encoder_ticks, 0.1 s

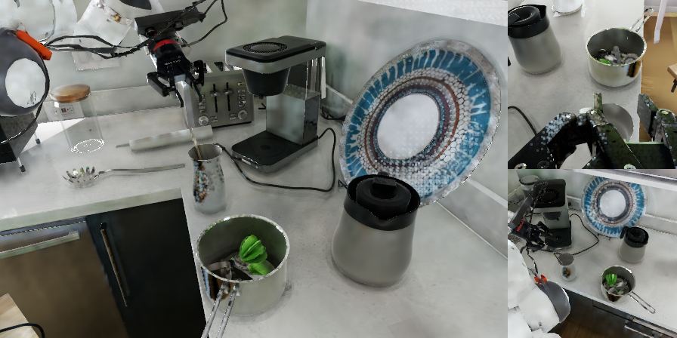R joints 17 34 11 -61 -52 57 -52, 592 41 281, -26 -81 -53, -93 37 -10, 40. Camera 131 -556 550, 63 56 -53, 65 -76 -2
2244,2435,2174,1358,1454,2692,1459,40

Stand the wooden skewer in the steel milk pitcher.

2289,2528,2154,1527,1412,2615,1395,39
